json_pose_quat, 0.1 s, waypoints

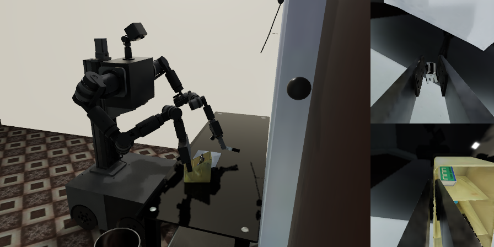R 453 -242 80, 20 8 -98, -33 94 0, 2. L 554 77 78, 48 -21 -85, -31 87 -38, 18. Camera 850 -1415 775, -32 88 -34, 94 34 0
{"right": {"position": [0.453, -0.242, 0.080], "rotation": [0.107, -0.168, 0.980, 0.021], "gripper": 0.002}, "left": {"position": [0.554, 0.077, 0.078], "rotation": [0.220, -0.201, 0.942, -0.157], "gripper": 0.018}}

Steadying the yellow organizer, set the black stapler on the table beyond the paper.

{"right": {"position": [0.454, -0.243, 0.081], "rotation": [0.107, -0.168, 0.980, 0.020], "gripper": 0.000}, "left": {"position": [0.558, 0.113, 0.049], "rotation": [0.255, -0.062, 0.963, -0.059], "gripper": 0.011}}
